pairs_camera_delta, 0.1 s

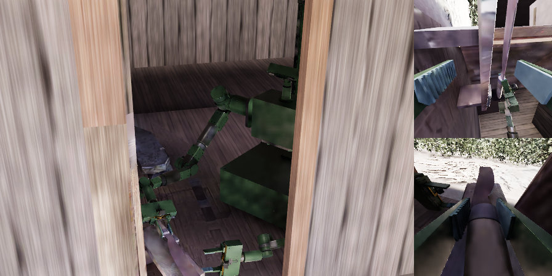R -172 399 2132, 40 70 -59, -88 10 -47, 37. L -6 514 2115, -95 2 -32, 10 -93 -37, 86. Base. Camera 1512, 0 -90 -44

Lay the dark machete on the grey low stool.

R: position x=-5 y=-17 z=+32 rotation rx=+0.6 ry=+3.1 rz=+0.8 grip=-37 | L: position x=+0 y=+0 z=+0 rotation rx=+0.1 ry=+0.0 rz=+0.0 | base forward=+0 left=+0 turn_left=+0.0
